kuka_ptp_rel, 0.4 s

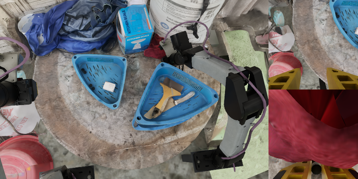R joints 16 123 83 -25 -4 -10, 470 -169 13, 39 17 -91, 44 -90 1, 11. L joints 11 79 98 -85 5 12, 277 351 301, 43 0 -90, -2 -100 -1, 33. Camera 65 92 832, 32 -10 -94, -12 -99 7

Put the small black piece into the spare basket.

R: PTP_REL {A1 0.06, A2 -2.34, A3 3.16, A4 -5.49, A5 0.09, A6 -0.01}
R: GRIP(4.7)
L: GRIP(33.4)
